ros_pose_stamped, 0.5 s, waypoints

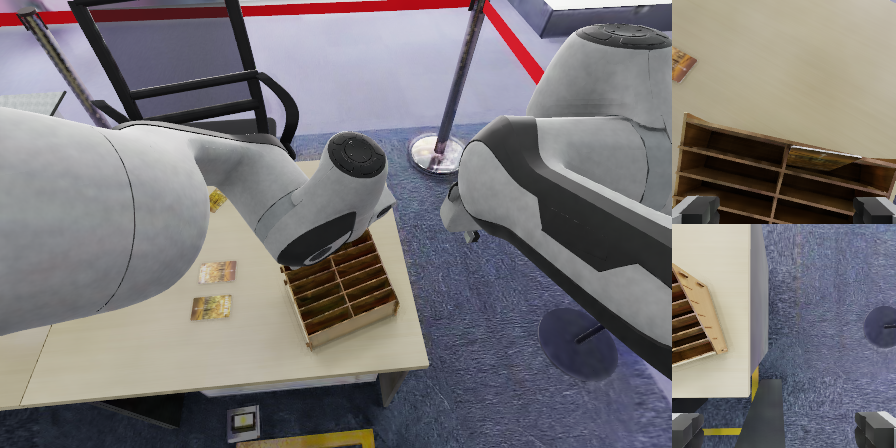R 332 -302 311, 0 -2 -100, 0 -100 2, 78. L 418 -57 192, 22 9 -97, 49 -87 3, 68. Camera 57 -37 739, 59 -4 -81, -9 -100 -1
right_pose: {position: {x: 0.3320, y: -0.3021, z: 0.3114}, orientation: {x: 1.000, y: 0.001, z: -0.002, w: 0.008}}
right_gripper: {position: 0.0780}
left_pose: {position: {x: 0.4178, y: -0.0573, z: 0.1918}, orientation: {x: -0.959, y: -0.256, z: -0.122, w: 0.017}}
left_gripper: {position: 0.0679}

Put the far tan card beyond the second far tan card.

right_pose: {position: {x: 0.3313, y: -0.3011, z: 0.3106}, orientation: {x: 1.000, y: 0.001, z: -0.001, w: 0.008}}
left_pose: {position: {x: 0.4220, y: -0.0808, z: 0.1890}, orientation: {x: -0.974, y: -0.186, z: -0.126, w: 0.024}}
left_gripper: {position: 0.0684}
